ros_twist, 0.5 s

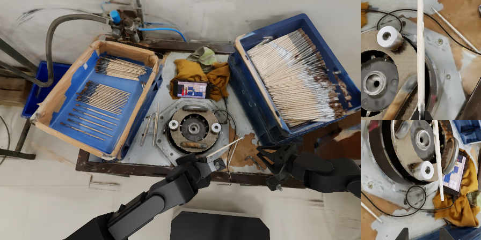R 576 36 224, 39 67 -63, 64 30 71, 22. L 540 208 198, 53 -42 -74, -81 -52 -28, 3. Base. Camera 457 281 886, 29 1 -96, 9 -100 1

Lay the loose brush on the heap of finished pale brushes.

right_twist: {linear: {x: -0.001, y: 0.003, z: -0.001}, angular: {x: 0.00, y: 0.00, z: 0.00}}
right_gripper: {position: 0.023}
left_twist: {linear: {x: -0.006, y: -0.056, z: 0.011}, angular: {x: 0.02, y: -0.02, z: -0.18}}
left_gripper: {position: 0.000}
cmd_vel: {linear: {x: 0.000, y: 0.000}, angular: {z: 0.000}}
